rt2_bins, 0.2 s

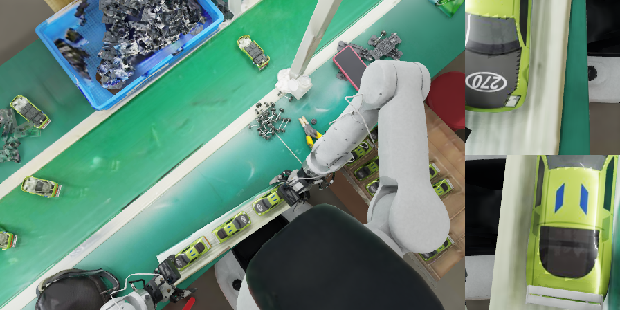R 165 -141 21, -7 75 -65, 99 -2 -13, 115. L 186 266 27, -11 -75 -65, -98 0 17, 115. Camera 244 13 1168, 12 -10 -99, -64 -77 0

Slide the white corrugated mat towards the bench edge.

0 126 128 128 128 128 130 17 125 128 128 128 128 129 18
